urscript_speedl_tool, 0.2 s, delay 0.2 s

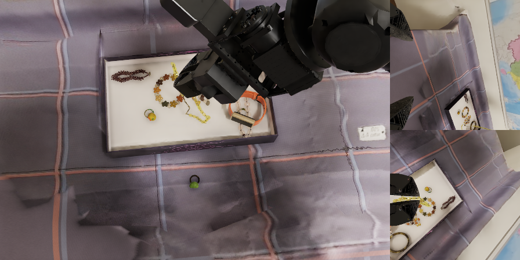R -18 671 319, -44 85 29, 54 0 84, 5. L -426 652 64, 23 59 77, 96 0 -28, 92. Camera 859, 0 94 33, 100 0 0

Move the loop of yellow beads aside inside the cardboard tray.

speedl(in_tool([-0.171, 0.059, 0.278, -0.09, -0.40, 0.17]), a=5) # right
rq_move(255) # right
speedl(in_tool([0.000, 0.000, 0.000, 0.00, 0.00, 0.00]), a=5) # left
rq_move(0) # left
